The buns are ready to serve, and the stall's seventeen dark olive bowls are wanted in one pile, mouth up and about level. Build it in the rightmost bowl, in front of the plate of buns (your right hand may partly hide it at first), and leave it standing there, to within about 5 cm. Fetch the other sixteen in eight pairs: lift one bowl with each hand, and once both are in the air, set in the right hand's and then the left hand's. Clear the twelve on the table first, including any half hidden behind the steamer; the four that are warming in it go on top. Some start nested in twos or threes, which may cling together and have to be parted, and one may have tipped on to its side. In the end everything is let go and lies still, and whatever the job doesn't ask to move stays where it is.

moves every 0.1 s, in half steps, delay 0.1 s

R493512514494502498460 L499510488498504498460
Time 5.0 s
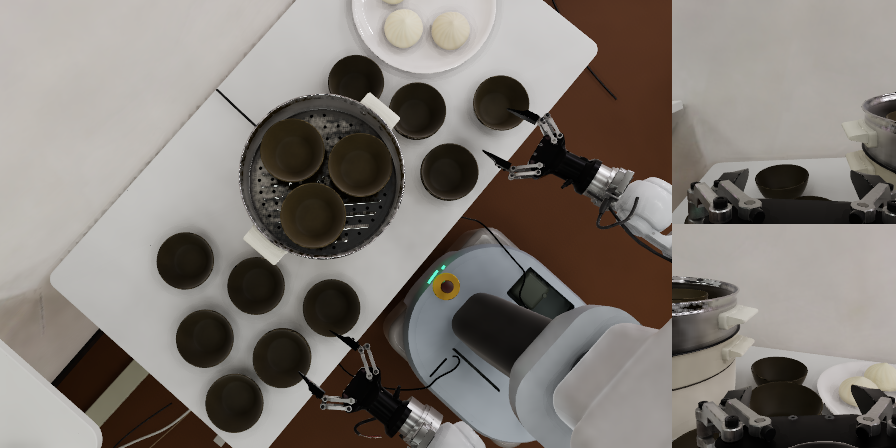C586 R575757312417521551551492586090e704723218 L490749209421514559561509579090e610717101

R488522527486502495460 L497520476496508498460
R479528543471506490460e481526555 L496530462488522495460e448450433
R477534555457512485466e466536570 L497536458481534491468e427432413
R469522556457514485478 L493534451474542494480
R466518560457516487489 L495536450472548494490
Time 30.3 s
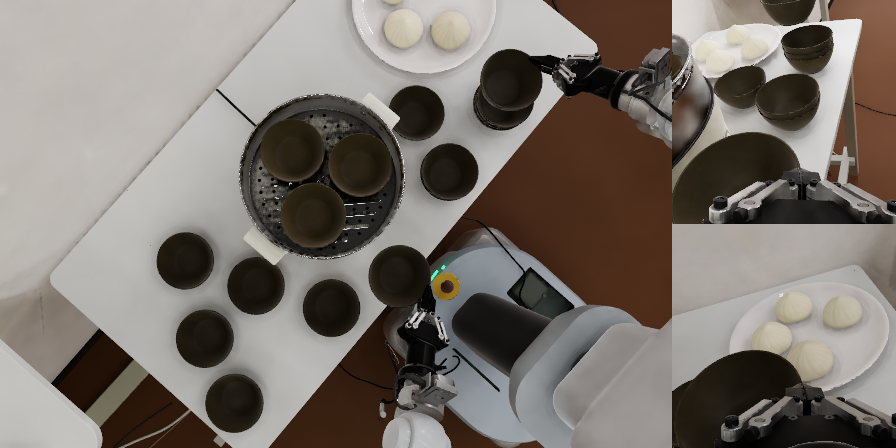C586 R596762344436558550573523565003e717670289 L549763241522559577588522458003e518680104

R516580497 L577482591502518498497
R498558508 L566484596502518500497
R496540506 L562484600502518502497
R498528504 L558488600500516502497
R500514502 L558490600500516500497
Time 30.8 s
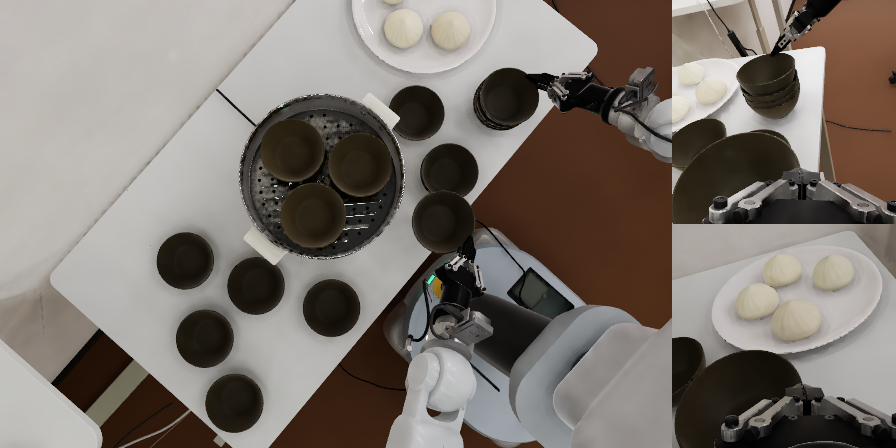C586 R597777343437560550573522565003e717679287 L568759265535559573580522444003e515703125

R502510502 L556492602500516500497
R502506500500502500526 L552494601500514502497
R502506500500502500526 L552494603500514502497
R510496495500500500520 L546494593500512500497
R519484489500500500506 L539494583500510502497
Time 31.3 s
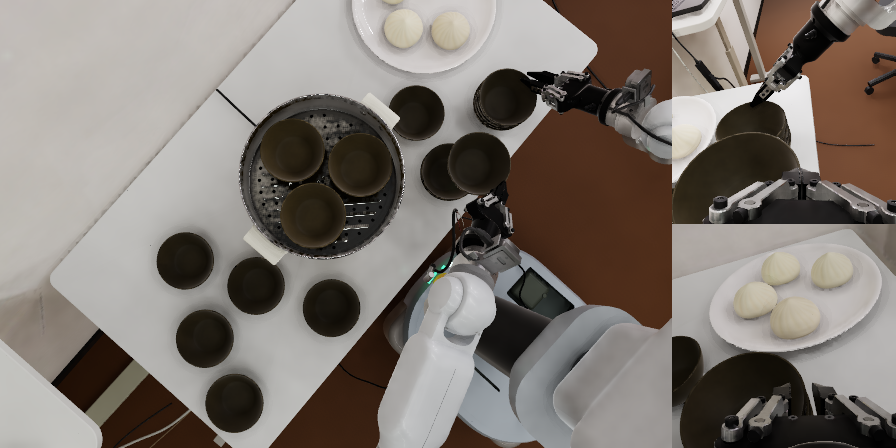C586 R598777343437559550573522564027e716678287 L582757290544559568572522434003e514715153

R541468482 L527498558498508502497
R557466485502500496500 L520498539
R544484477500494492500e501426512 L505502518
R550494471496492492500e552494433 L504502506
R579480489
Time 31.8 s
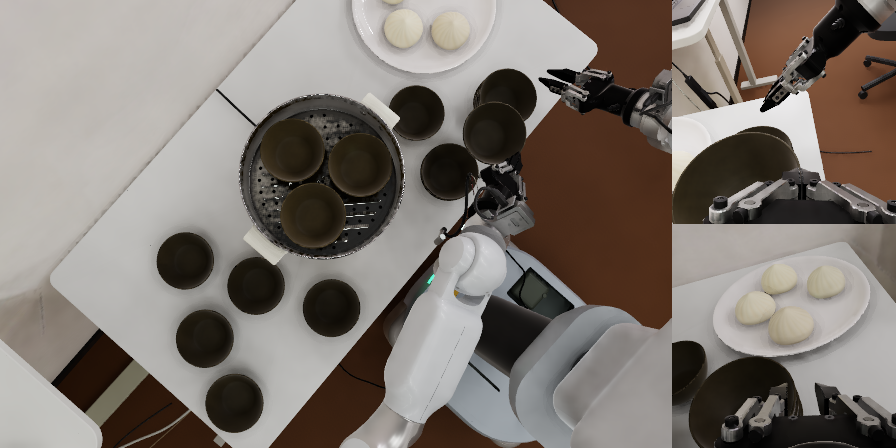C586 R605768340436559549571521567027e718663288 L586756299546560566569522432003e515717166

R582484505498506500500 Le490486505
R564492510500508500500 Le486484507
R532498508
R514500503
R504500500
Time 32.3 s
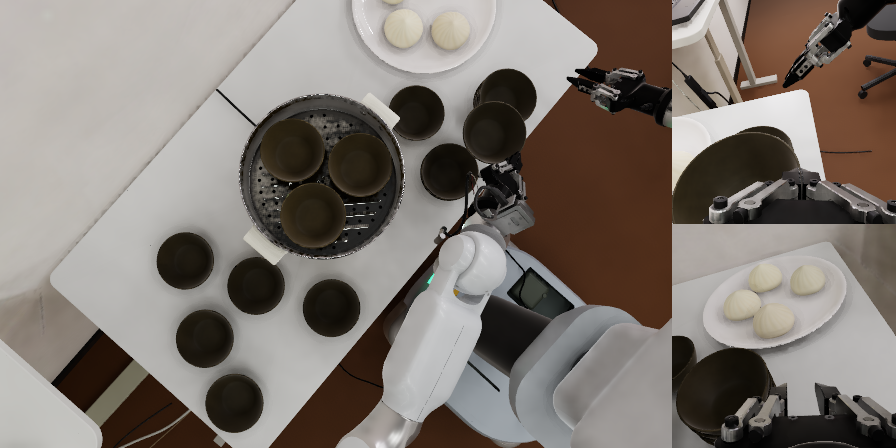C586 R617766341438560551573522565027e728664274 L586756299546560566569522431003e514715167

hold
hold
R504502500
hold
hold
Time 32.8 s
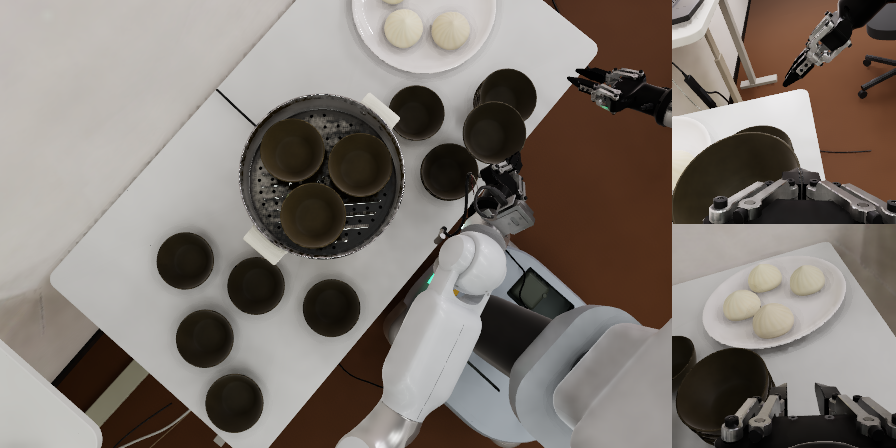C586 R617766341438560551573522565027e728664273 L586756299546560566569522431003e514715170

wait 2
L511496517500502500497
L520494533500504500497
L542490567502510500497
L553492591500512502497
L549508591500510502497
L535526576500508502497
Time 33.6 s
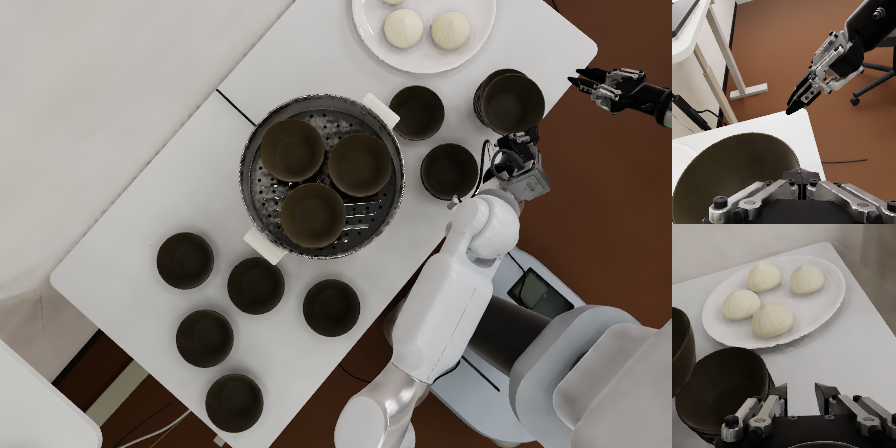C586 R617766341438560551573522565027e728664273 L597754316551559562564523426003e518715184

L517562543e519494547
L507578522e515502523
L500582504
L502568500
L502544498
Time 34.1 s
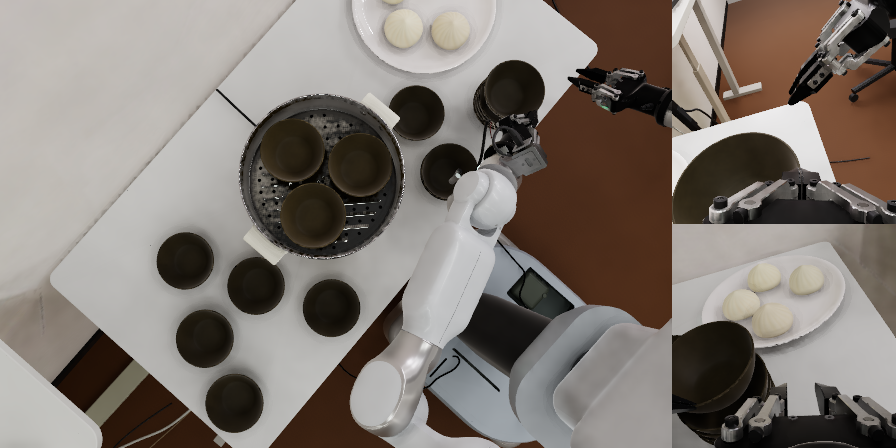C586 R617766341438560551573522564027e728664273 L599770322552560561562523425003e523715193

L502530498
L504514500
L506508500
L504504500500502500525
L504504500500502500525
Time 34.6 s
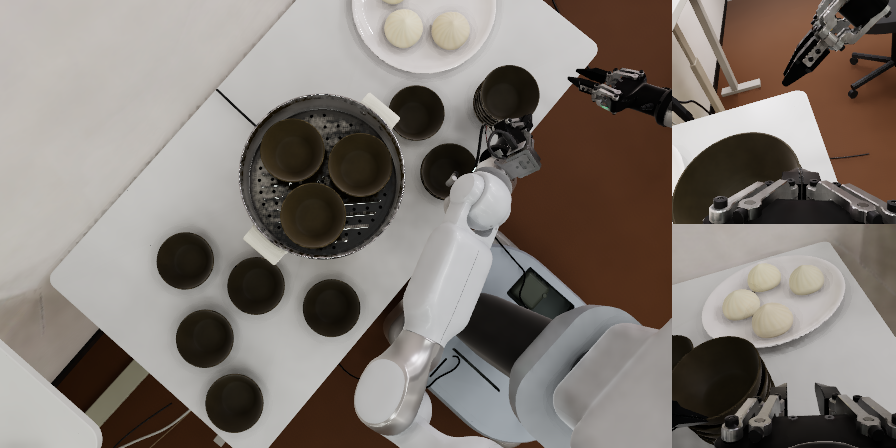C586 R617766341438560551573522564027e728664273 L599774322552560561562523425007e523717192

R492498494 L495492490500500500520
R485498485 L487476479500498500505
R468496468500496500500 L463470452502494500500
R457496457 L446466429504492500500
R441494442498492502500 L436484404502488498500
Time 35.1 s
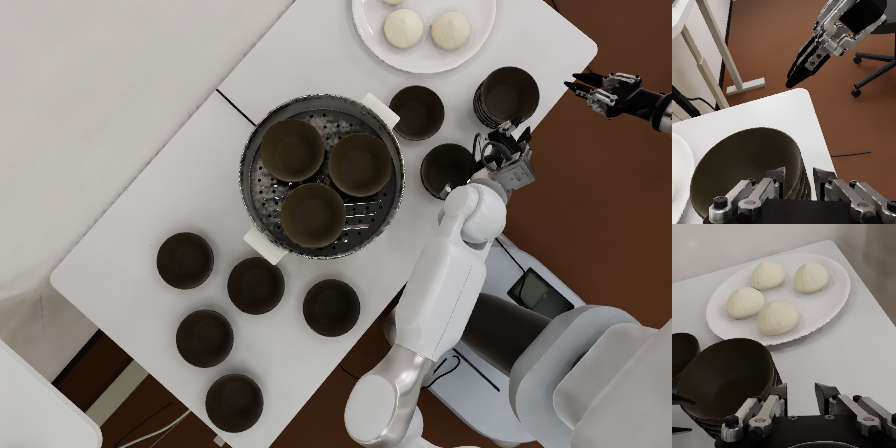C586 R613766336438560551573521565027e726664277 L590770313549560564565524428027e519715181

R430494430498490502500 L436492396502484496500
R424494427500488502500 L434504392502482496500
R421496421498484500500e449492573 L432504394502484498500
R423498423498482500500e439492578 L430504396502484498500
R420492429500484502500 L426500397502482498500
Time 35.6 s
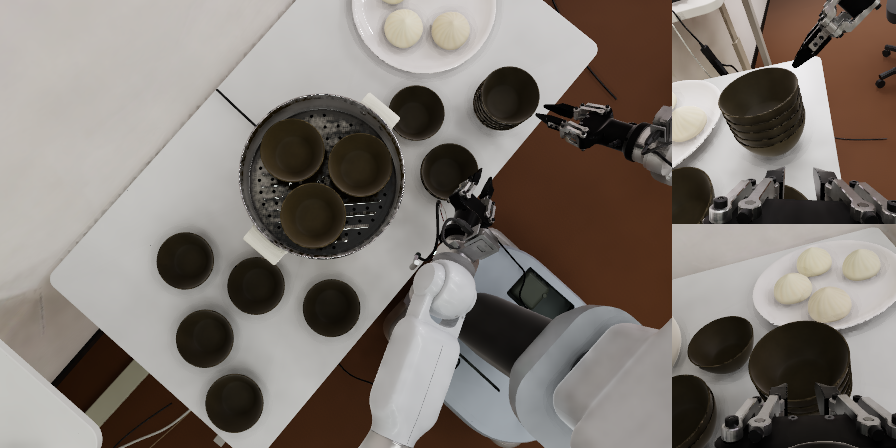C586 R597767318434561544567523570027e719667286 L570771287539558572576524440027e512711149

R422492433502484500500 L424500397500480498500
R414484437500488506500 L424500399498480498500
R416488435498490506500 L424500399500482498500e519448385
R418492435498490506500 L422500399500480500500e525442391
R418494431496488506500 L420504397498480500500
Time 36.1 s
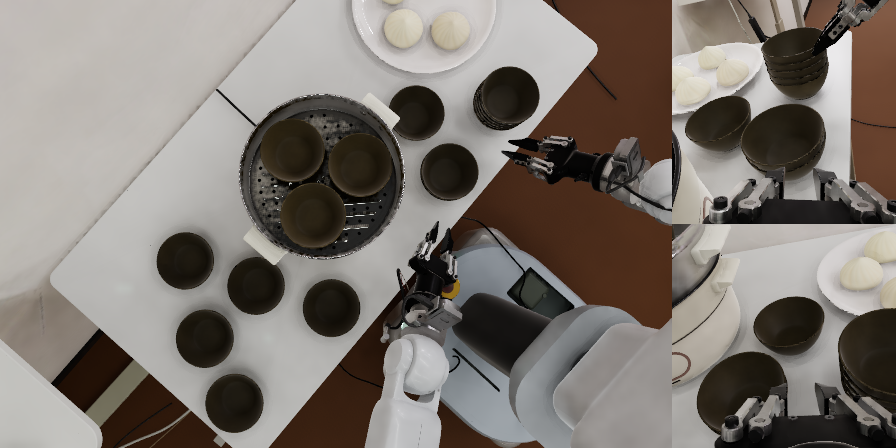C586 R580768301430562535557520579027e716687283 L549772260525557578586524455027e514697120

R420496431496486504500 L424502399500480498500
R422496431498486502500e460596467 L420506399500480500500
R422498431498486502500e454592469 L420510395498480500500
R422498429496488502500 L420510397498480500500
R424500431498486500500 L418512395498480500500
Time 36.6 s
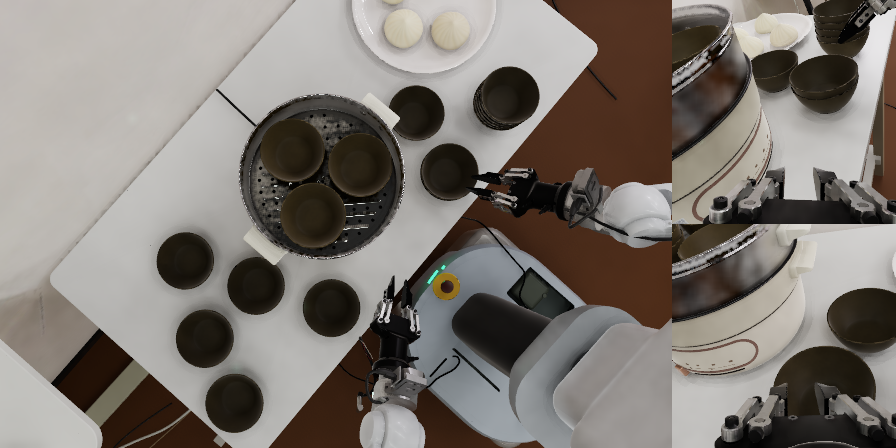C586 R563769284427564524547521586027e707709276 L528772235511556582593524471027e519677102

R420500431498486502500 L418514395498480500500
R422500431498486502500 L416514393496480500500
R424502429498486500500 L418514393496480498500
R424500429498486500500e419546509 L416512393498480500500
R422500429498484500500e415538519 L416514393498480500500
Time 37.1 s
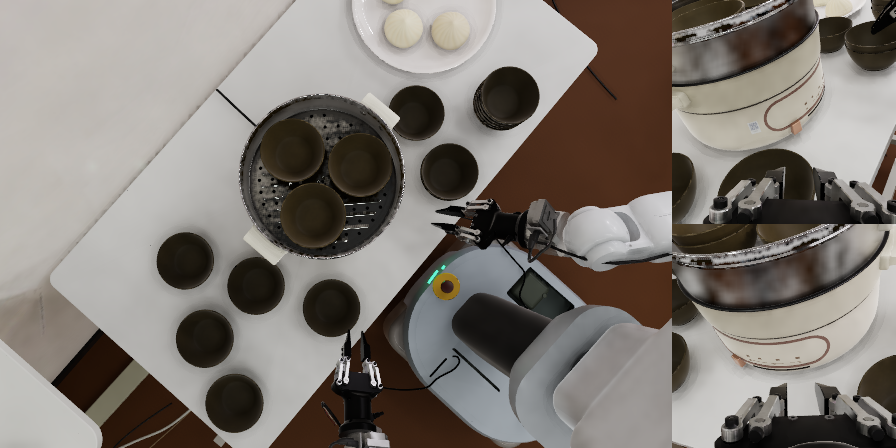C586 R546771267426565514536522591027e690724273 L506773209496556583597523489027e523660095

R424500431500482500500 L417514391496480500500
R424500431500484500500 L417514391496480500500
R424502429498486498500e407526514 L417512391498480500500
R424500429498486498500e403518520 L417514391498480500500
R426498435502486500500 L417514389496482500500
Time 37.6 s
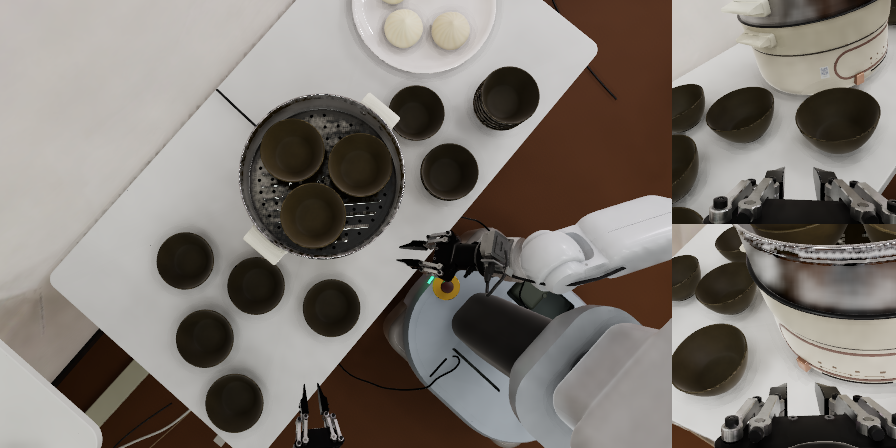C586 R528773250426568503523522595027e670731275 L484774183481556581597522507027e524652094

R437498442500492500500 L422512397496488500500
R447500449500494500500e430506506 L426510403496490500500e492500507
R462500462e443494523 L446510429498494500500e492504507
R473498478 L465508452
R487498489 L485506479
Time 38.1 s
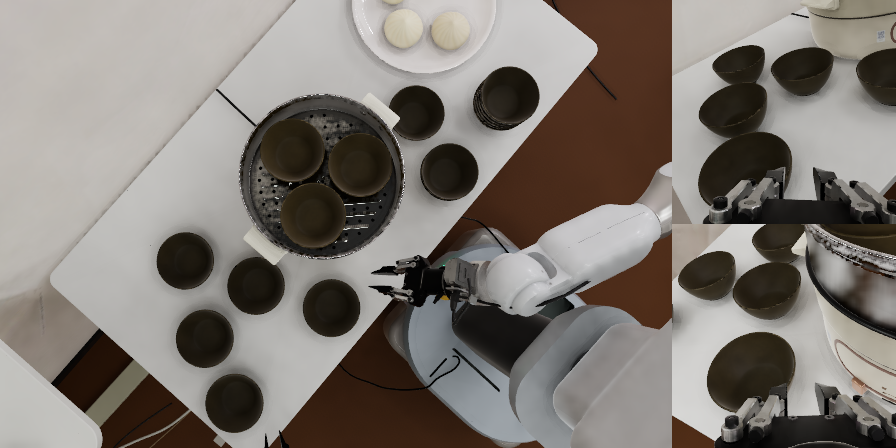C586 R517774239426568499519521596027e655733277 L469776163476557579597521514027e524651094

R494498494e489494511 L494504494
Re495494512 L502504502
R502502504 L504504502
R504504504 L504502502
R504504504 L504502502
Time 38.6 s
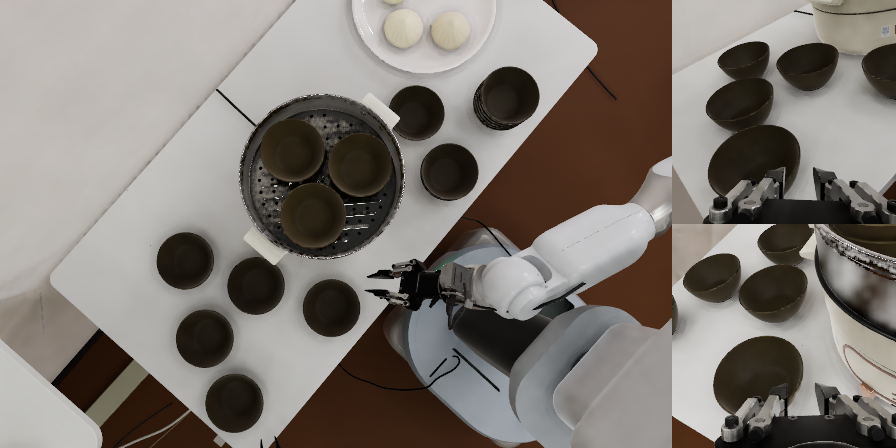C586 R516773238426567499518521596027e652733278 L468776162476557578597522514027e523652094

hold
hold
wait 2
R486512501 L495512514
R472524500 L490522527
R446542499e445492511 L483534553
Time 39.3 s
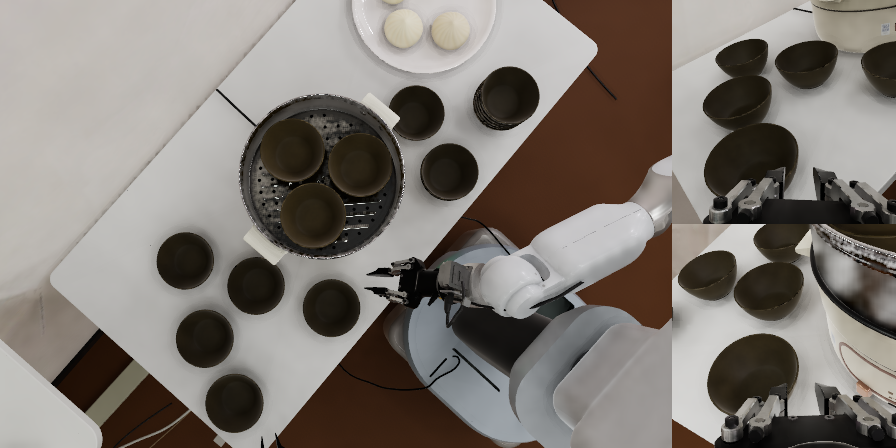C586 R514777239427568500519521596027e650732278 L468779165476557578597521514027e523656095

R430556496e429490510 L476544567
R436550500 L478538565
R448538497 L481528549
R464522494 L484518527
R476512495e469490510 L489510517
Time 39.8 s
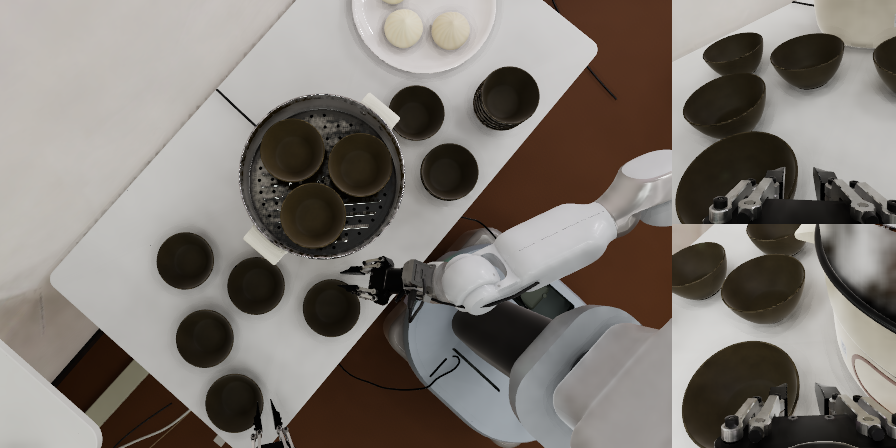C586 R502788240427568500519521596027e639731278 L464788178476557579597521514027e522667096

R484504493500500502473e475486516 L492506507500500502472
R488502499502500500473 L494502508500500502472
R494500498500498500482 L496500504500500500483
R496498496 L496500502
R498498496
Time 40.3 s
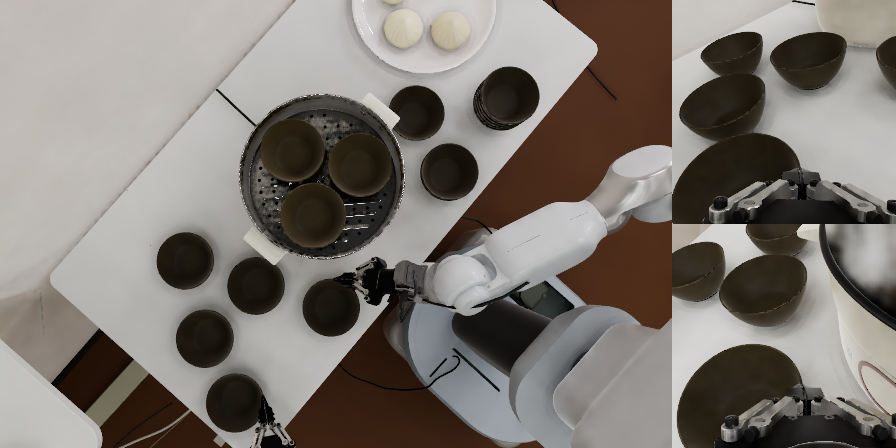C586 R499789239426568500519521596003e635730280 L463789179476557579597521514003e522669096

hold
R498484498 L498484500
R500470498 L498470500
R496438500 L498440498
R496418502e486480525 L498422500
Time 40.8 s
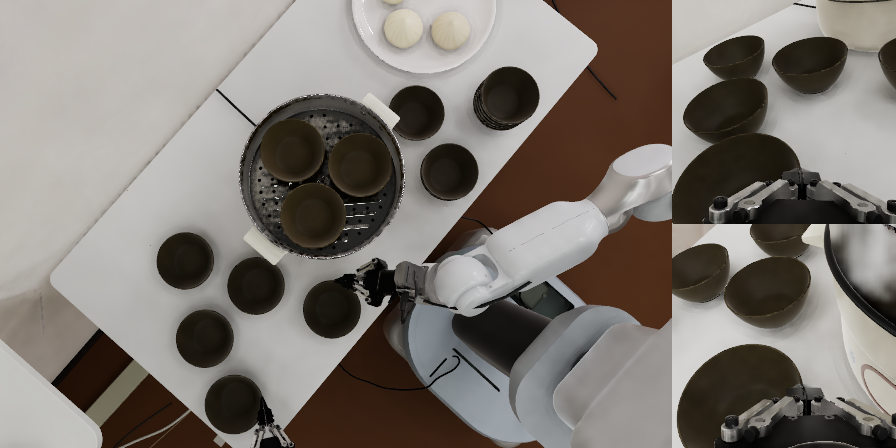C586 R500785239427569499519521596003e635729281 L463784179476557578597521514003e522665095

R494422500e482476529 L498430504
R494440502 L502448506
R498472500 L504474504
R498486500 L498488502
R500496500 L498496502
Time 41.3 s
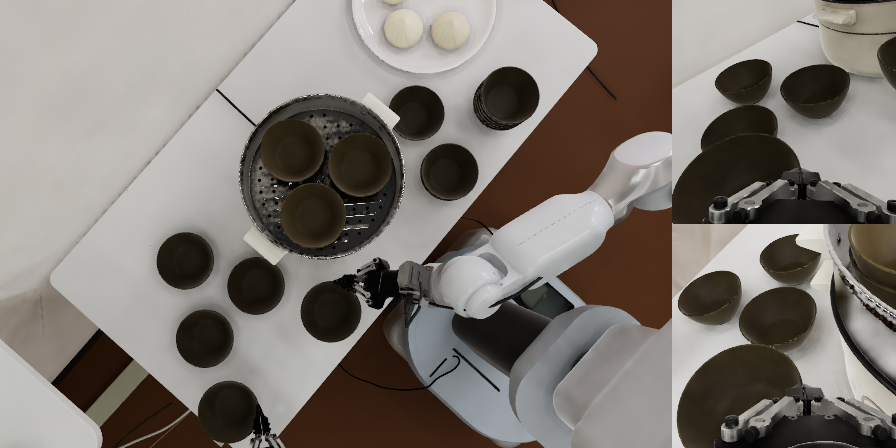C586 R499774239426568499518521596003e633726285 L463773179476557578597521514003e523655094

R500496500 L498496500
R500496500 L498496500
R500496500 L498496500
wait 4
R518498503 L508498506
R536494506 L515498513
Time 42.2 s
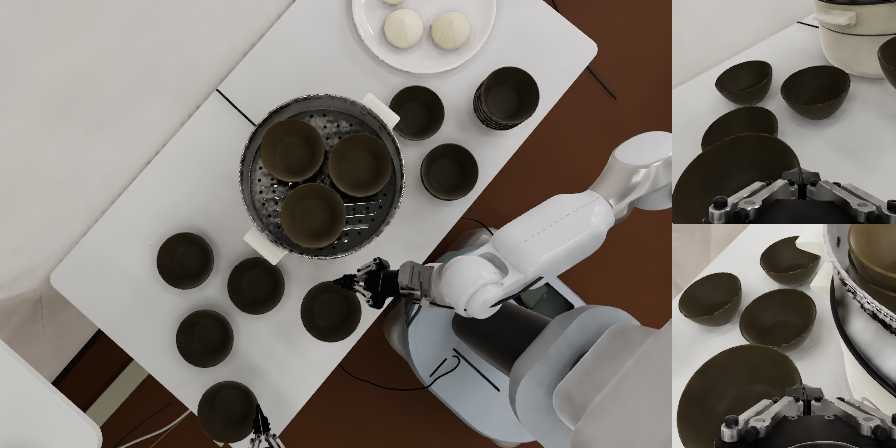C586 R500773239426567499518521596003e636725286 L463772180476557579597522514003e524654094

R569490522 L537498524
R594486536e583466555 L550496531498504500497
R611486559500498498498e606446571 L569494544498508500497
R616486575502494498498 L577492551500508500497
R613482593502494498498 L587492555500512498497
